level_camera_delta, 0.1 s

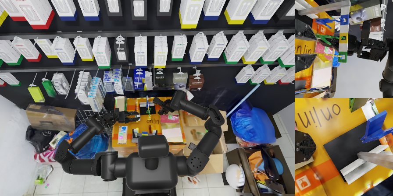R 111 1236 540, -28 95 14, 42 -1 91, 0. L -66 1127 460, 95 26 18, 19 0 -98, 30. Camera 1275, 0 88 48, 100 0 0

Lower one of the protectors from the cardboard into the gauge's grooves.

R500503499500500500500 L500500500500500500501
